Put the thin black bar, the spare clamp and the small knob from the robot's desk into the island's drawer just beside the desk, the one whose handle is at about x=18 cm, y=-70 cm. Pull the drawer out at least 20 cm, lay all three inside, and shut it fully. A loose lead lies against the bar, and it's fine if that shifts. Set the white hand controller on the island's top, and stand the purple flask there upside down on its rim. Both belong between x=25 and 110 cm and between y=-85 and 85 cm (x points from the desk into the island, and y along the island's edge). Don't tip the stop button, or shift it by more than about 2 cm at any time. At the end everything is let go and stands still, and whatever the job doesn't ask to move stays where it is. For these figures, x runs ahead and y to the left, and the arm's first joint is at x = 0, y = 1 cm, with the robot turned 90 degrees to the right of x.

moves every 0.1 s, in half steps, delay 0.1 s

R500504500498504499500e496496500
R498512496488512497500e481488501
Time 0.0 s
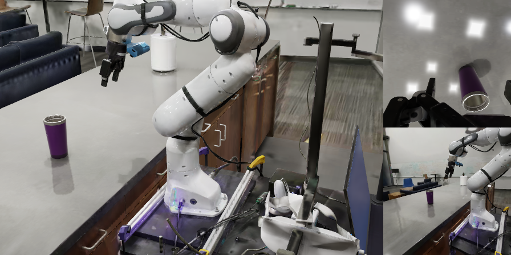C524 R427628633473596500473493404087e539561558

R494528490475526495500e457476503
R492544486459542490500e430462506
R488556484444558484500e399448511
R481564485431572479500e371440523
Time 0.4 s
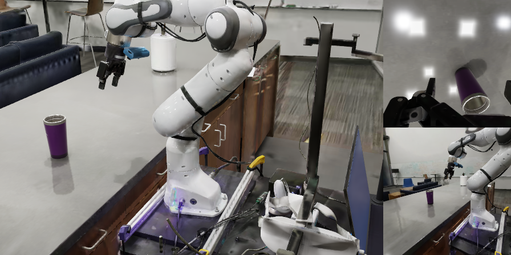C524 R426632630474596490461480410087e534558559

R468566488423582474500e347438541
R451568493413590471500e331442562
R437566501405596469500e321452586
R425564510398598469500e323466608
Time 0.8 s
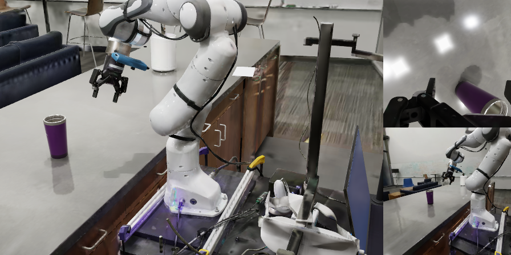C524 R422643625472589463427456448087e517551563

R414560525394598472500e330484628
R410554541390596474500e344502643
R408548556391590477500e362518652
R411542571395584481500e385532653
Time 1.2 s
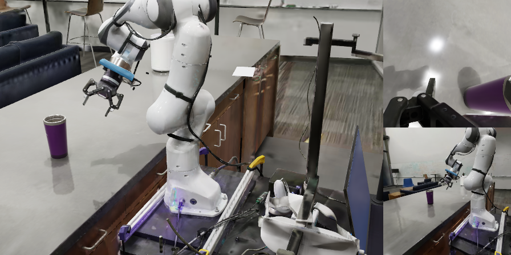C524 R410653626456566439412456517087e496548578

R418536582401576487500e408544648
R430528586410566492500e430548635
R443520583421554496500e448548618
R455510574436542498500e467544594
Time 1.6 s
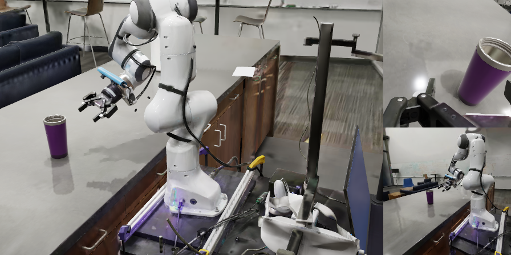C524 R399660636433539437427482566087e482553597

R468500556454528499500e481532565
R480490535472514500500e491520539
R486482520484506500500
R489478512490502501500
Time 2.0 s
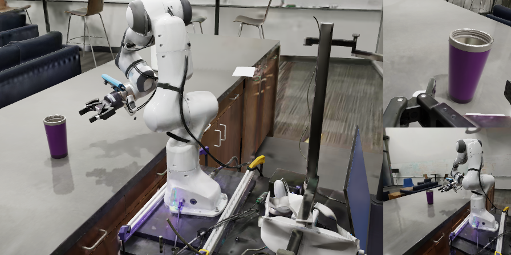C524 R396664643424527441438497578087e478557607

R490478510492502502500
R492480509492502502500
R495482509492502502500
R496482507495502501500
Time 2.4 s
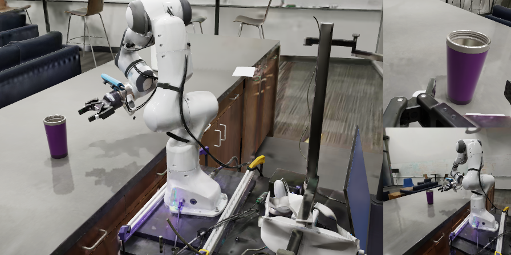C524 R395663643424527441438498578087e478558608

R495482509495502501500
R495482509495502501500
R495482509495502501500
R496482507495502501500
R496482507495502501500
R498484508495502501500
R499486506
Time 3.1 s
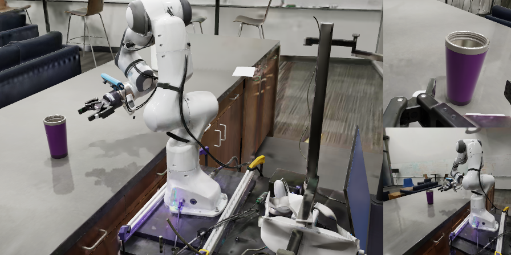C524 R395663643424526441438499579087e478558608

R498486503
R498486503
R498488503
R498488503
R498488503
R498488503
R498488503
R500490504
R500492504
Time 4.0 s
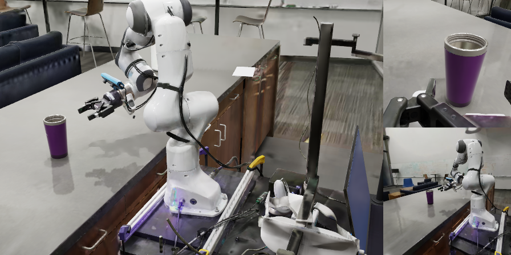C524 R395662644423525441439500579087e478558608

R499496502
hold
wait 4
R482522487497500505500
R466542476491500511500
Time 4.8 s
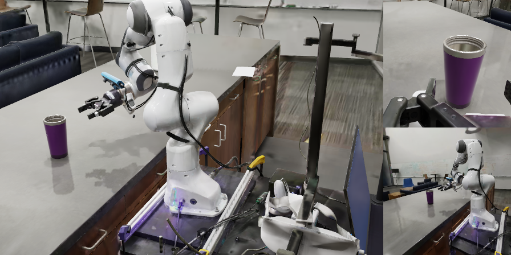C524 R394661644423524441439500579087e478558609

R465548473491498511500
R459564467492498514500
R452570468493498517500
R447568467495498518500
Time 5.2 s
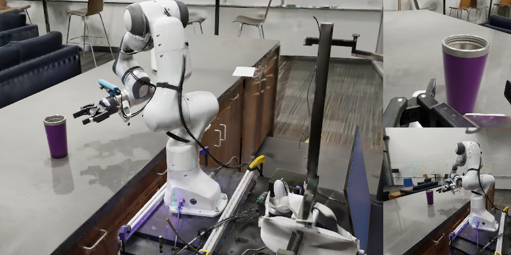C524 R389666640422517440440503580087e475561613

R446560465496496516500
R448550466498496515500
R455536470501498510500
R461526475502498508500
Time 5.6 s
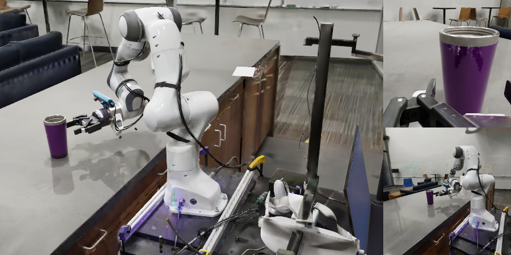C524 R381674635421509439439503579087e469568619

R467518477504498505500
R469516478507498504500
R470516476508500502500
R471518474508500502500
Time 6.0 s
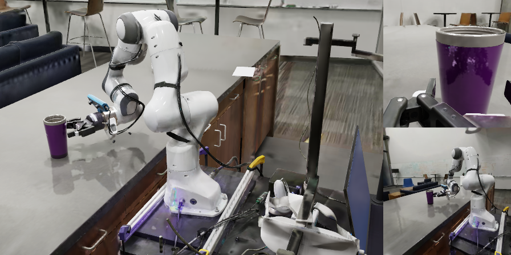C524 R376674631421505439439503579087e467570620

R469520473509500501500
R470522471510500499500
R470524471510500499500
R470524471510500499500
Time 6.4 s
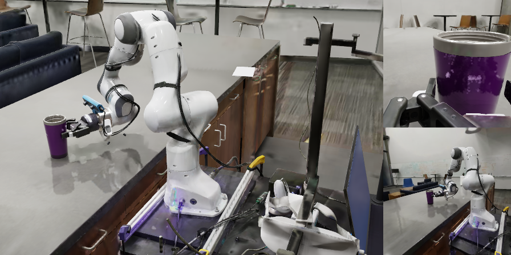C524 R371674628421504439439503579087e465570619

R480524479510500499500
R489524487508500498500
R499524495508500498500
R501524498508502498500
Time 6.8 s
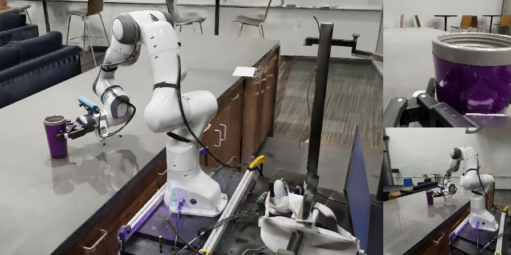C524 R368674625421504438438503579087e464570619

R501522498510502499460
R501522498510500499460
R501522498510500499460
R501522498510500499460
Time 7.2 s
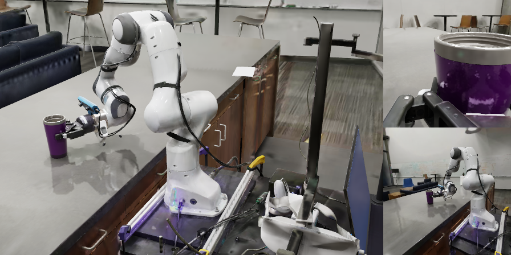C524 R368674625421504438439503579078e464570619

R501522498510500499460
R501522498510500499460
R502522497508500498490
R502522497508500498490
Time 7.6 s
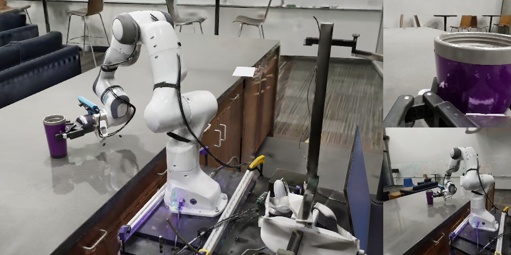C524 R368674625421504438439502579078e464570618

R502522497508500498490
R502522497508500498490
R502496497508500498490
R502468497508500498490
R502430497508500498490
R503390495506500497490
R507374492
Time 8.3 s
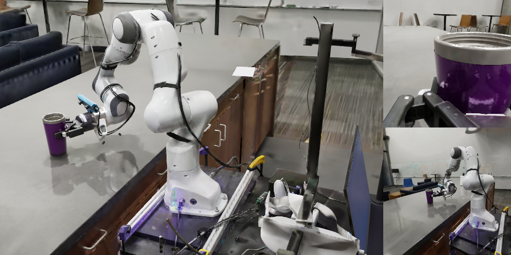C524 R367671626421505439439500579078e465568617

R511372485
R515408481
R517444478
R517476478496500495490
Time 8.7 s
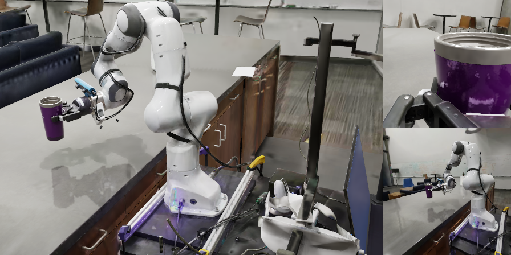C524 R366656628421506439439497579078e469561609

R516492479496500495490
R514496483496500495490
R511492485
R509490489
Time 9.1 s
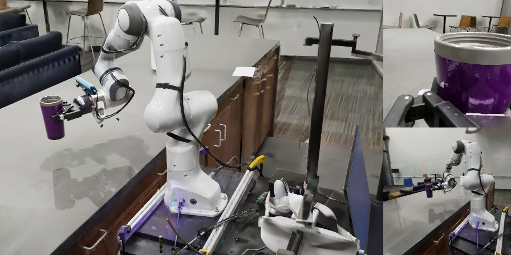C524 R367655626421506439439498579078e471560607

R508488491
R508488491
R508488491
R508488491
R508488491
R508488491
R508488491
R507492492
